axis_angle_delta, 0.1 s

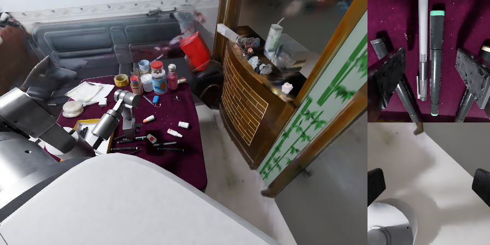R 361 -370 52, 43 1 -90, -2 -100 -1, 94. L 392 632 34, 0 0 -100, -71 -71 0, 52. Base. Head 34 49. Camera 50 36 870, 54 38 -75, 57 -82 -1

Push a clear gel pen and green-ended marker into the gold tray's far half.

right position: 0.0 0.0 0.0
left position: 0.0 -0.1 -1.1; rotation: 0.15 -0.58 -0.80 0.1; gripper: 5.0
base: 0.0 0.0 0.0
